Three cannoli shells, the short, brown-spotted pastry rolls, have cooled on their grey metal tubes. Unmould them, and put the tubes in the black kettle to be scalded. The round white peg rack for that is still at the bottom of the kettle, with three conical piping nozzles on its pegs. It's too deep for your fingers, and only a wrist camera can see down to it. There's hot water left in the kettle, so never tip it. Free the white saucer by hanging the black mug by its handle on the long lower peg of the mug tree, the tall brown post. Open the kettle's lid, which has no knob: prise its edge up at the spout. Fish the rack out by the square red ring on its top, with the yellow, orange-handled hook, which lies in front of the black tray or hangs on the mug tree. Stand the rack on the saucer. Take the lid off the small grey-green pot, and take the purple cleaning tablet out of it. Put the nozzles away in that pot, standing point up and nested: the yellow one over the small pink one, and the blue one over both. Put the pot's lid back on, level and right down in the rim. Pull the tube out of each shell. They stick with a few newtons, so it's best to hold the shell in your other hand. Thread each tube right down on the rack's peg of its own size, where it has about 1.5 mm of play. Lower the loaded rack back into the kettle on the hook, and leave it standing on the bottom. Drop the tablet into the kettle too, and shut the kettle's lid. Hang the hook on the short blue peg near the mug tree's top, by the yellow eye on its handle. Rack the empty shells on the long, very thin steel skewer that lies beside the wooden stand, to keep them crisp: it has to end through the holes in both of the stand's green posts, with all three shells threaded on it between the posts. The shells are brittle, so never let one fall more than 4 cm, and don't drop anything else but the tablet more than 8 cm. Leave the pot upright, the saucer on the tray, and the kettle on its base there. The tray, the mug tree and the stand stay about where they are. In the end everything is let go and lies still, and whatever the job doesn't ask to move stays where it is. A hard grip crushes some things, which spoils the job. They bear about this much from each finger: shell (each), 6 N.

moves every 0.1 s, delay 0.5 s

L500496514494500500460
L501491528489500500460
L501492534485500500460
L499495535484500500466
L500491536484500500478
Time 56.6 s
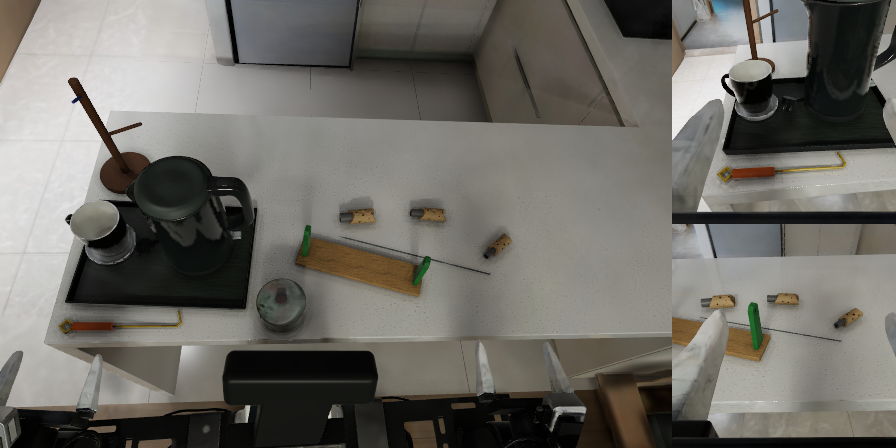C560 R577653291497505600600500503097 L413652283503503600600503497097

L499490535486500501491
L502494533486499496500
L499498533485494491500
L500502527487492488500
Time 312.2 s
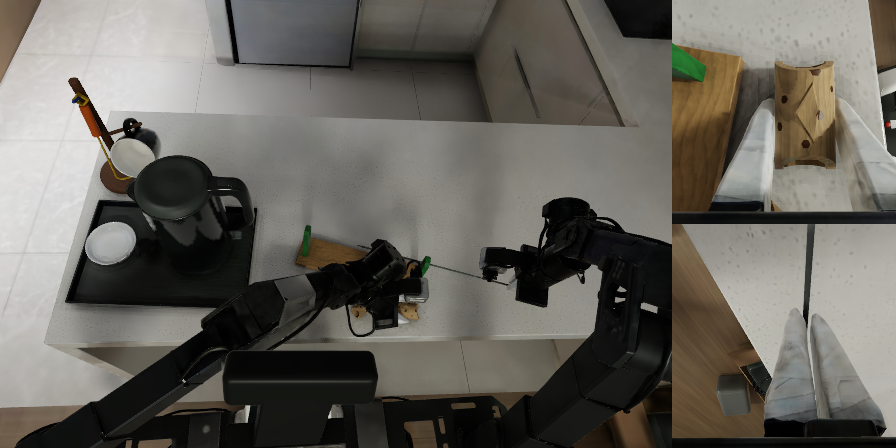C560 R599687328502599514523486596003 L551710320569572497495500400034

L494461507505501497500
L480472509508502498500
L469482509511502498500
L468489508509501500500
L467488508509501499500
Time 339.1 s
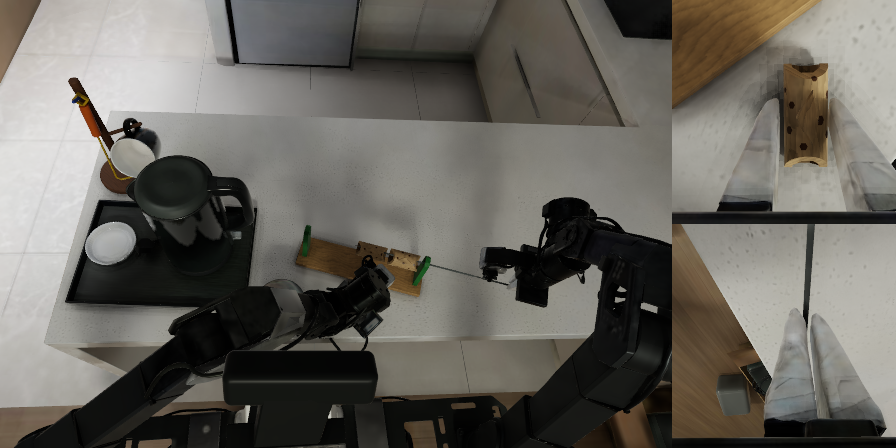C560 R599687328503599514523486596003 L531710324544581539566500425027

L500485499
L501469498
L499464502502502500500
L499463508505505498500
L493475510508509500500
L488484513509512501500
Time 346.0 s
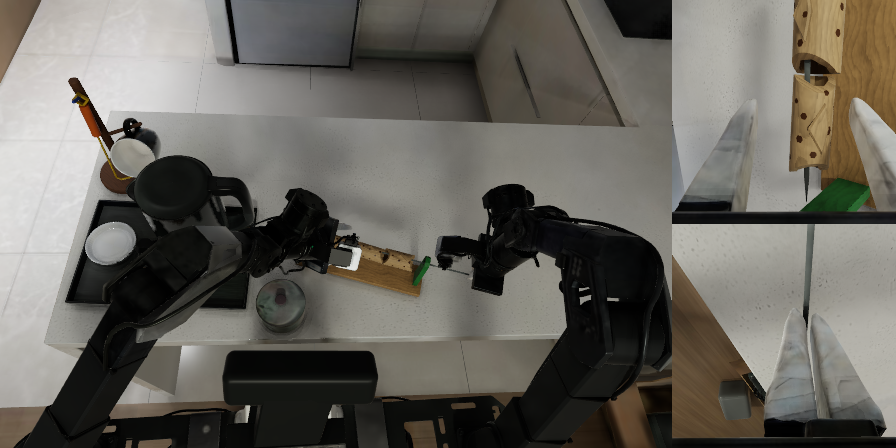C560 R580687333503599514523486596003 L517688349567564537482562423054

L488478501483500503500
L490480503483500503500
L492481503483500503500
L492485502482500504500
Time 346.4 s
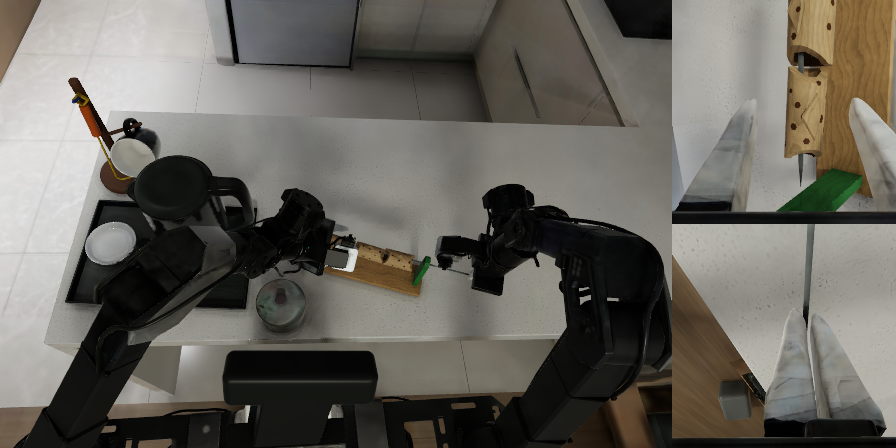C560 R580687333503599514523486596003 L513686347566567534481558421054

L492484503482501504500
L492483504483501503500
L495489504490500502500
L497494503495500501500
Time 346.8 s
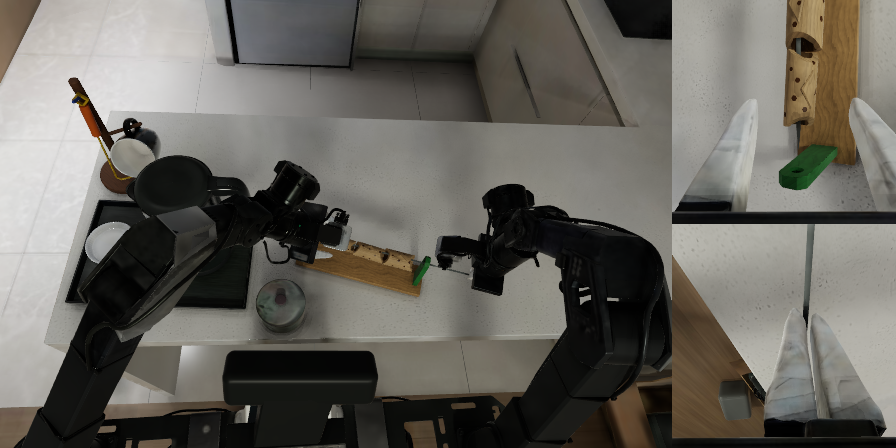C560 R580687333503599514523486596003 L509678345563576515478536409054

L499498502
hold
hold
hold
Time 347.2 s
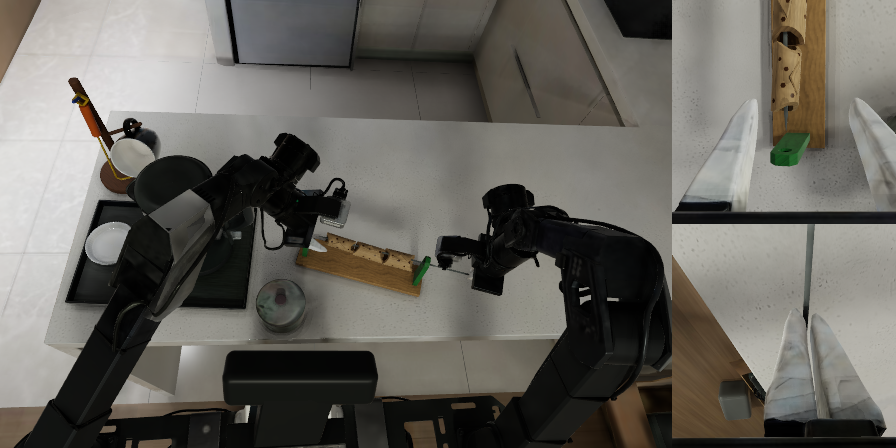C560 R580687333503599514523486596003 L507673345560580498477515404054

L500498500
hold
hold
hold
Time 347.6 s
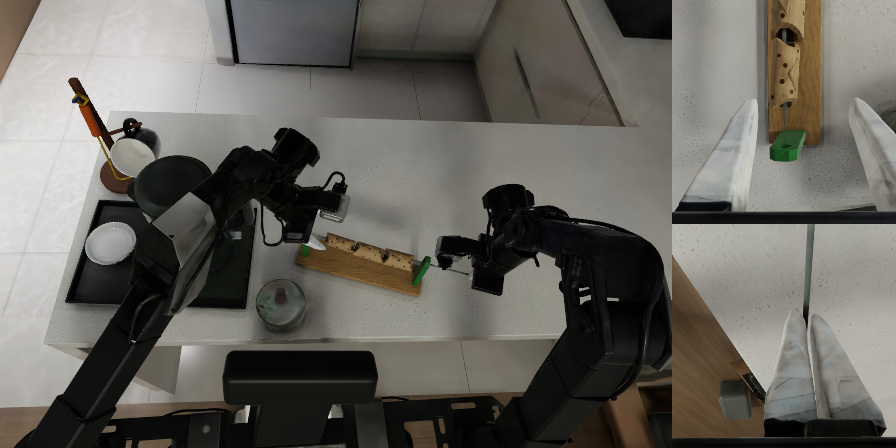C560 R580687333503599514523486596003 L506674346559581497477514404054

hold
hold
L501500499506500498500
L500501496508500498500
L497501488512501497500
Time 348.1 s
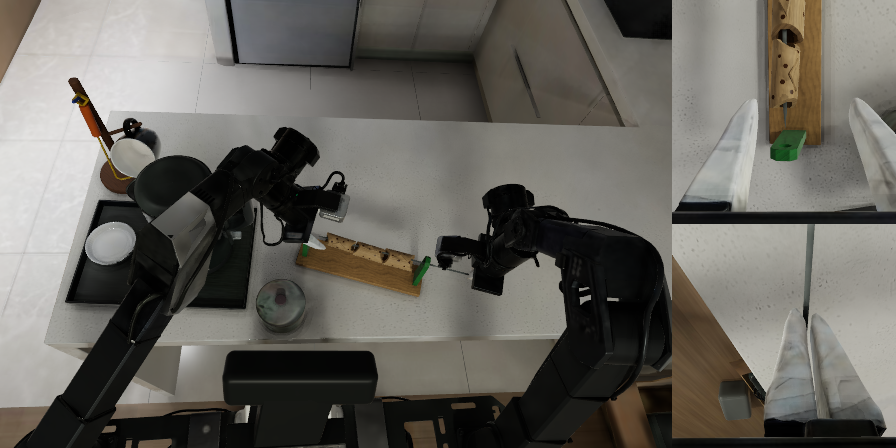C560 R580687333503599514523486596003 L506673346560580497477514404054

L497503486516501496500
L497507484517501496500
L497509484518501496500
L496509485517500496500
L497510486517500496500
L497510487517500496500
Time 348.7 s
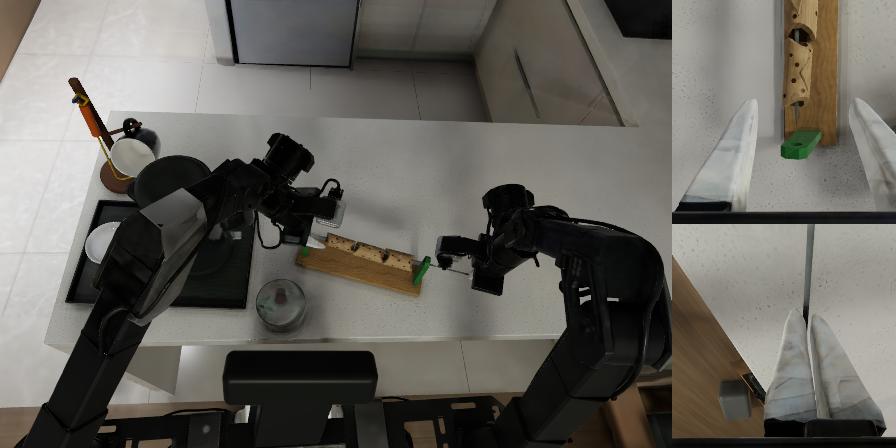C560 R580687333503599514523486596003 L506673346564576511478532408054

L498511488516500497500
L498511490513500497500
L499509492510501498500
L499508493509500498500
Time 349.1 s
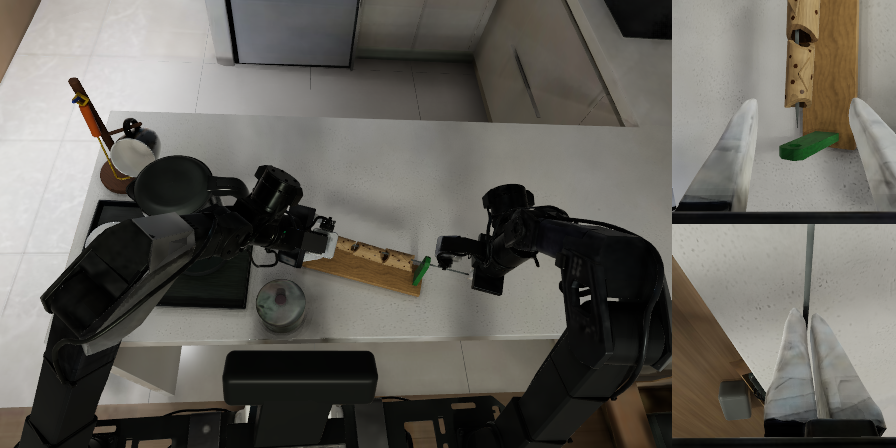C560 R580687333503599514523486596003 L505675342568566530481556419054

L499508494510500498500
L499510493510501498500
L499512494507500499500
L500509496
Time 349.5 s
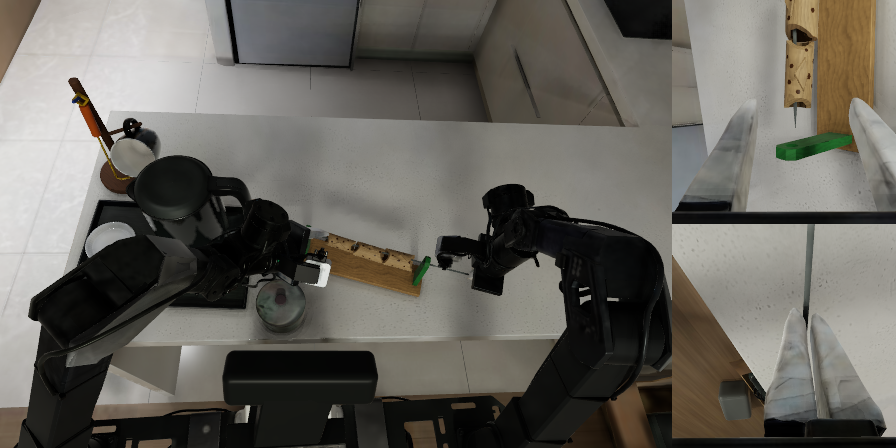C560 R580687333503599514523486596003 L505678339571556542484572432054

L501505497
L501502499
hold
L501502499
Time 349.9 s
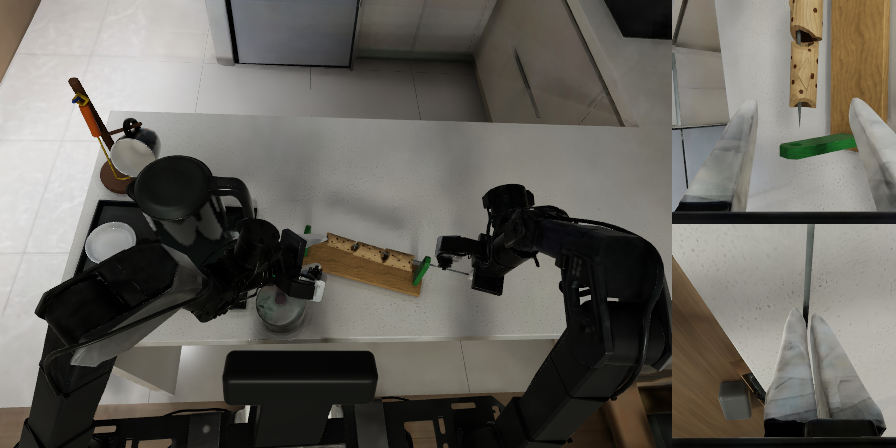C560 R580687333503599514523486596003 L504679338573547550487581443055

hold
hold
hold
hold
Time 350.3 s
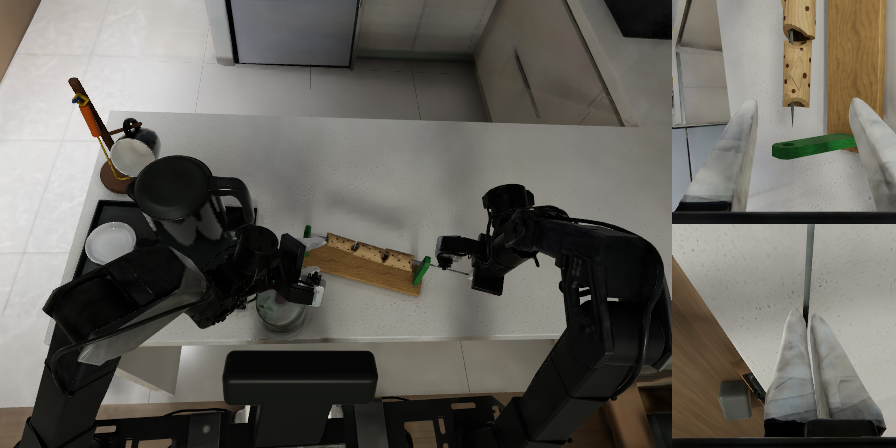C560 R580687333503599514523486596003 L504680338573547550487581443055

hold
hold
R498502500500500501498
R495503500500500502498
R493503501
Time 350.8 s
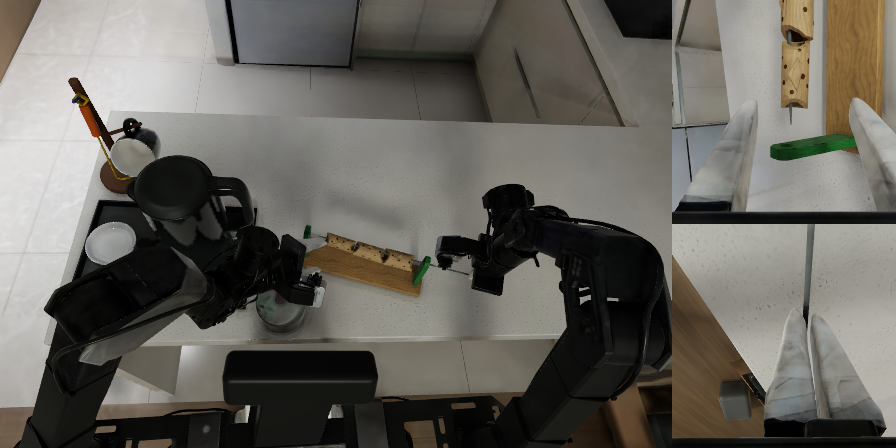C560 R580687333502599514523486596003 L504680337573547550486581443055

R493502501501500502498
R493501502
R494499503
R494499503
R493500503
R493500503
R493500503
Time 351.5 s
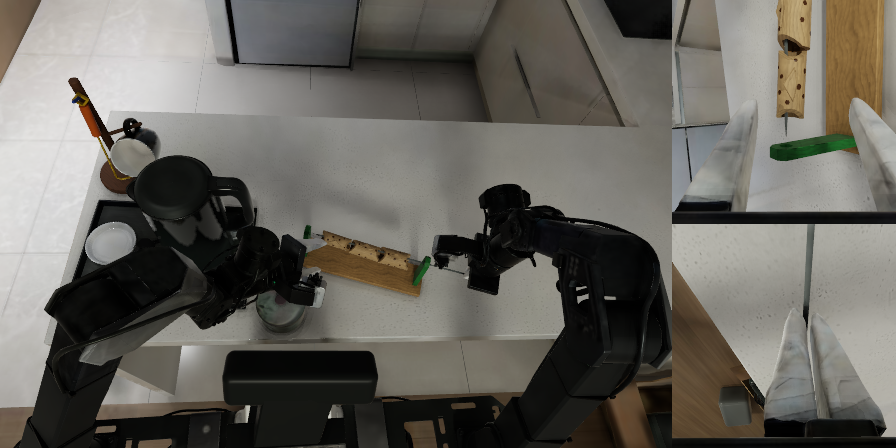C560 R577688333500599515524486596003 L504680337573547550486581443055

R495500502
R498500501
hold
hold
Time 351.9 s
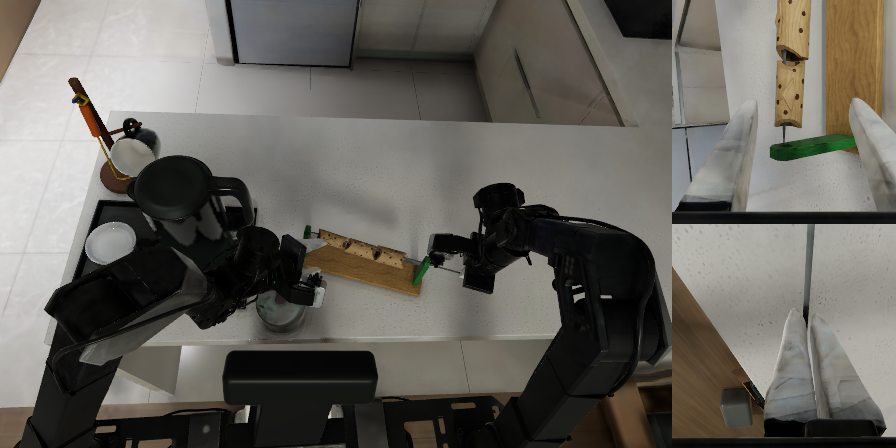C560 R575688334500599514524486596003 L504680337573547550486581443055

hold
R493500502
R487500504
R486500504
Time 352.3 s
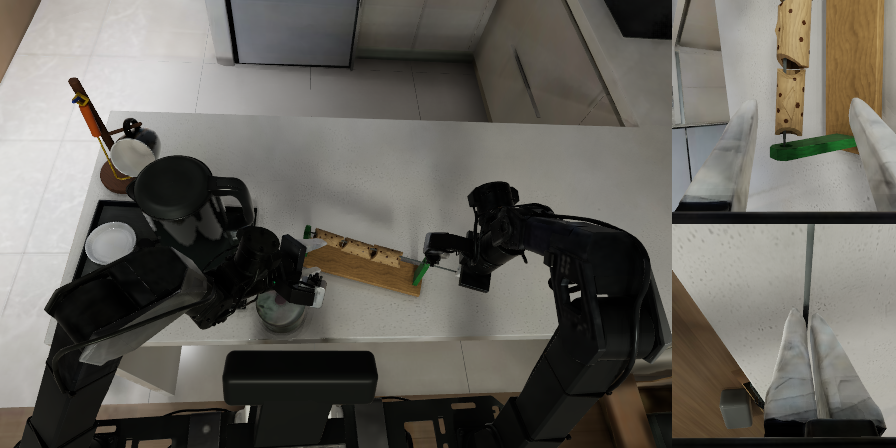C560 R574688334500599514524486596003 L504680337573547550486581443055

R488500504
R490500503
R490501503
R491501503
R491500503
R491501503
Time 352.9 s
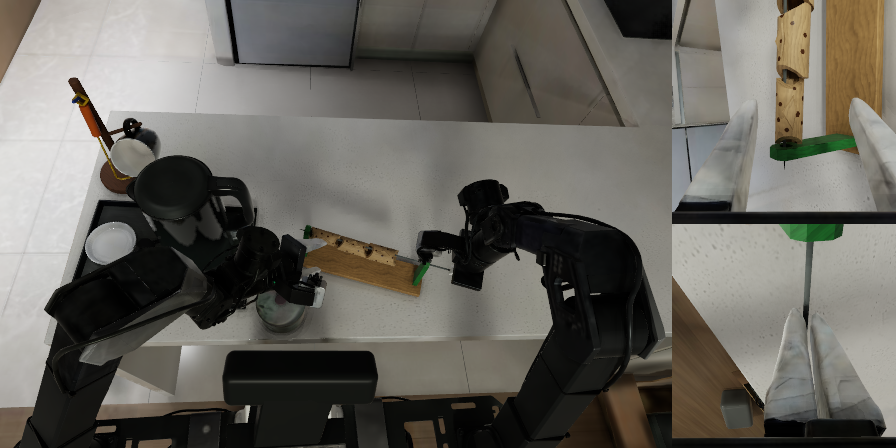C560 R570688335500599514524486596003 L504680337573547550486581443055

R492501503
R495501501
R498501500
hold
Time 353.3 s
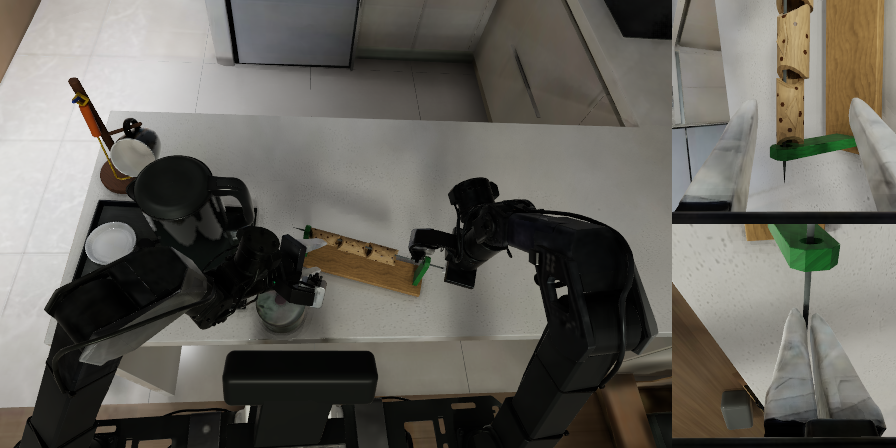C560 R567687336500599514524486596003 L504680337573547550486581443055

hold
R499500501500500500523 L496491499
R499499501500500500523 L492482498
R500494500501500499516 L491475497
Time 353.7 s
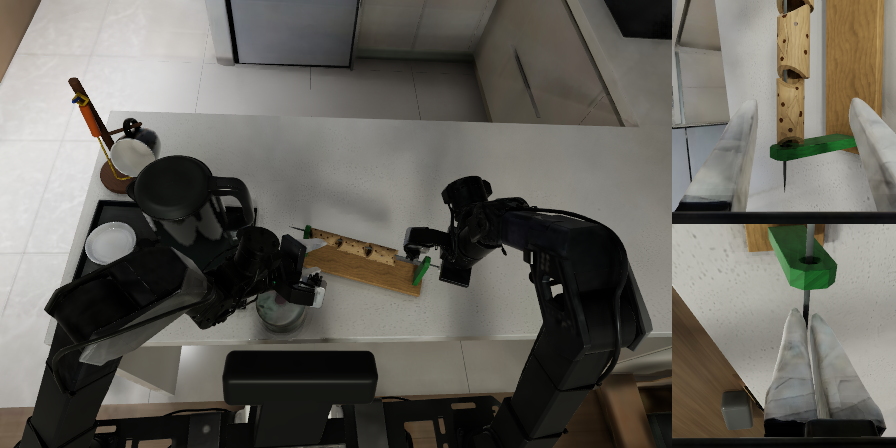C560 R565687336500599514524486596003 L504680337573547550486581443055

R501488500 L492474497
R501475498 L491478496
R501464498 L491479496
R501464499 L493482497
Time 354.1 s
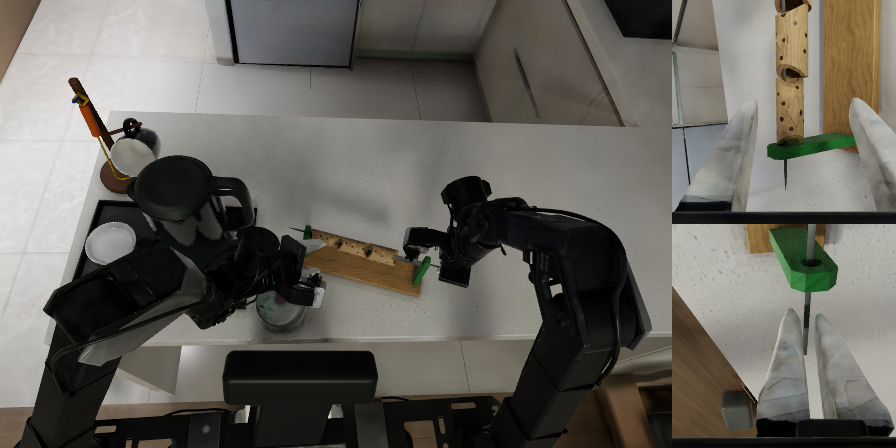C560 R565688336500599514524487596022 L503679336572549549485580442055

R501472500 L496487499
R501480499 L497491499
R501484499 L497493500
R502486500 L498492501
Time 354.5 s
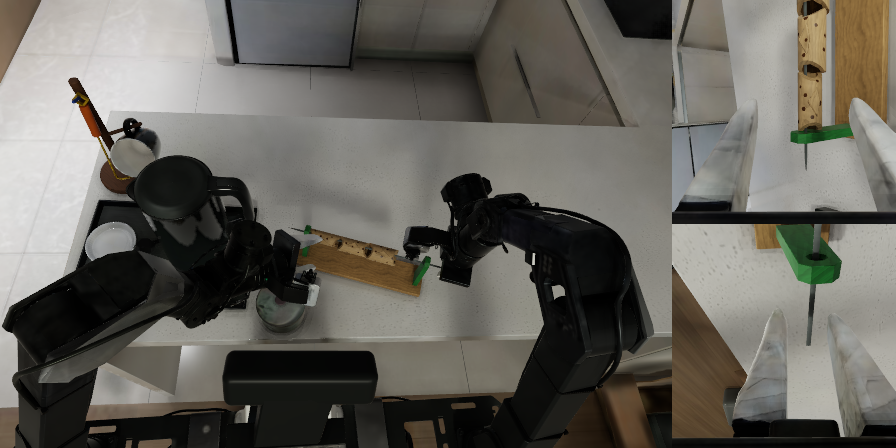C560 R564681335500599513523488596024 L501671335573548549486581443055

R502487500 L498493501
R502488500 L498494500
R502489500 L498494500
R502489500 L498494501
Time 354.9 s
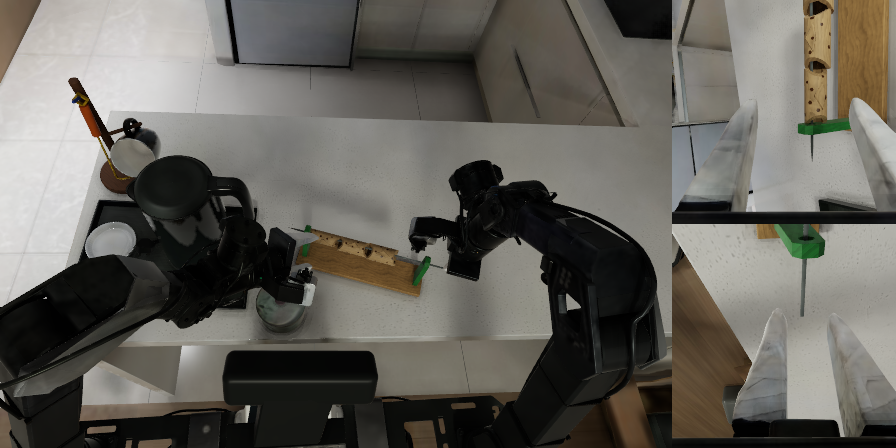C560 R564674334500599514523487596024 L500668334572548549485581443055

R502490500 L498495501
R501493501 L499496501
R501495501 L499496501
R502497501 L499497501
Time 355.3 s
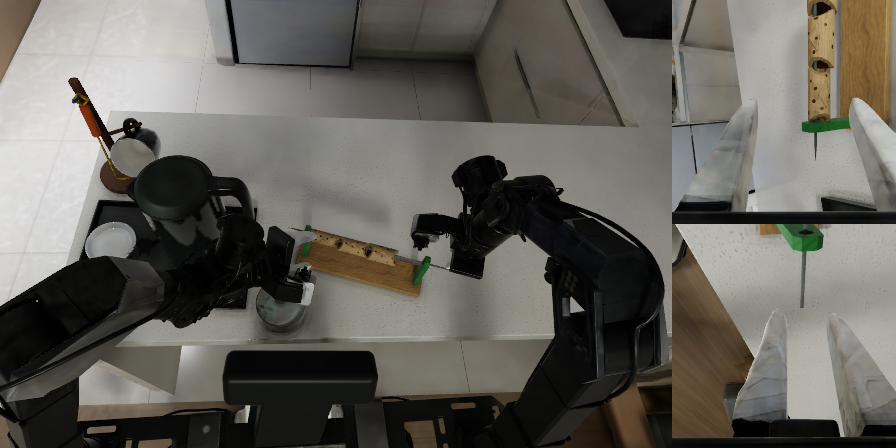C560 R564670334500599514523487596024 L499666334573548549486581443055

R502497500 L499497501
R502497500 L499498501
R502497501
R502498501
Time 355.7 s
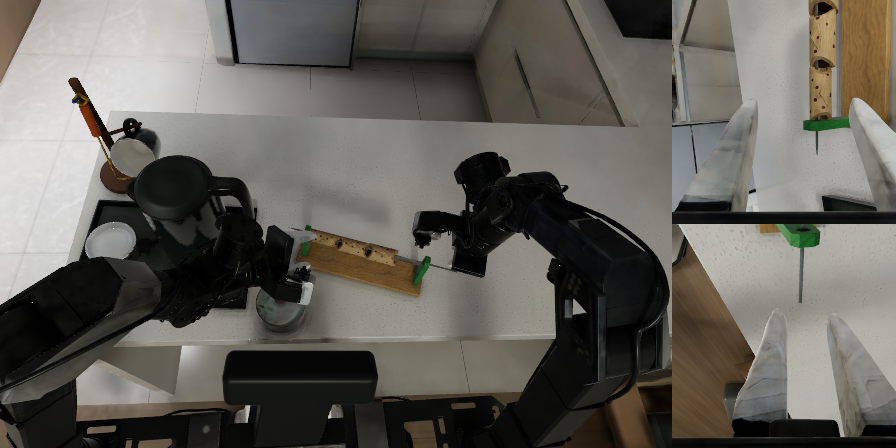C560 R564668334500599514523486596024 L499666334573548549485581443055

hold
hold
hold
hold
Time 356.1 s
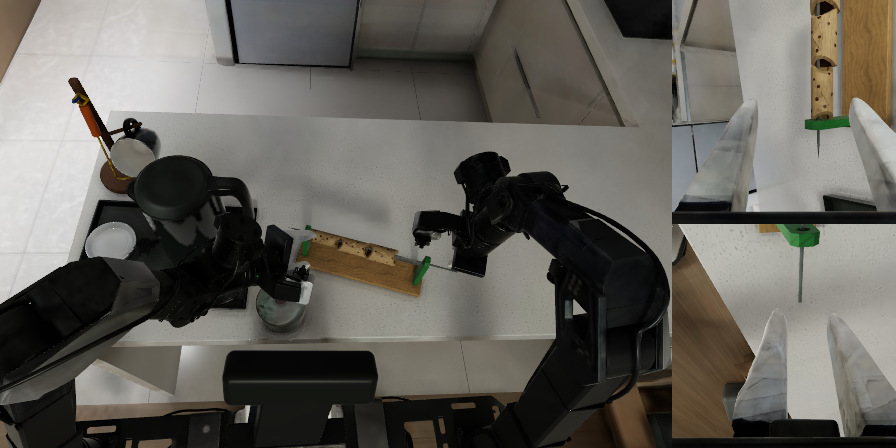C560 R564668334500599514523486596024 L499665334573548549486581443055

hold
hold
hold
hold
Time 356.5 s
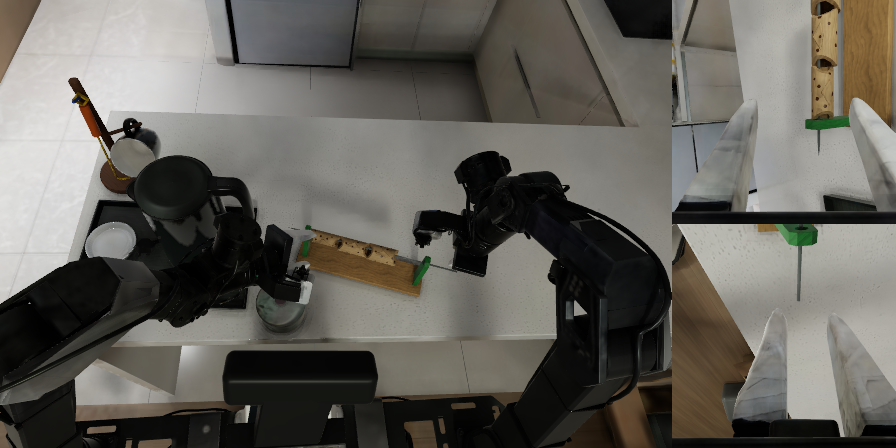C560 R564668334500599515523485596024 L499665334573548549486581443055

hold
hold
hold
hold
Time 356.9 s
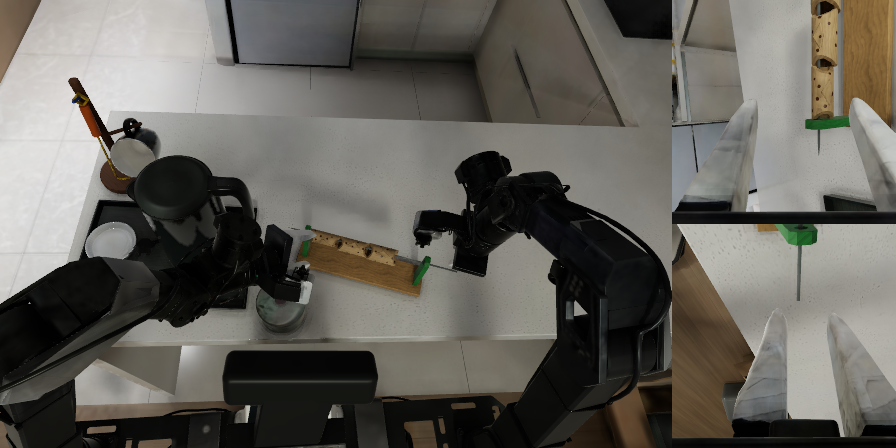C560 R565668334500599515523485596024 L499665334573548549486581443055

hold
hold
hold
hold
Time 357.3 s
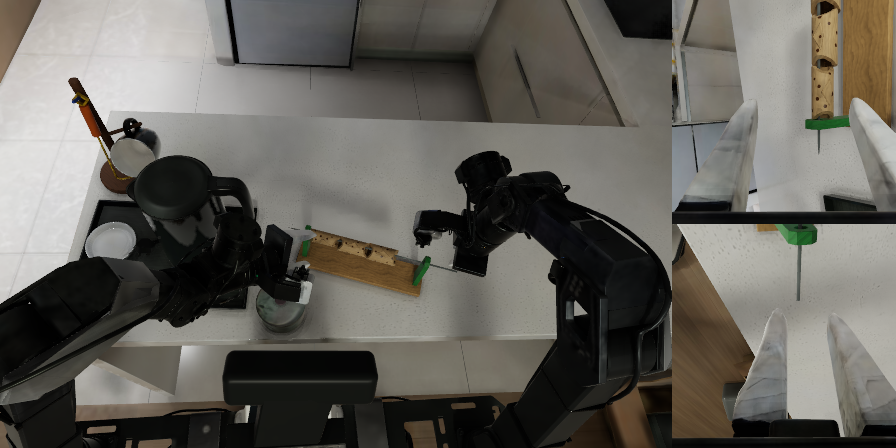C560 R565668334500599515524485596024 L499665334573548549486581443055

done
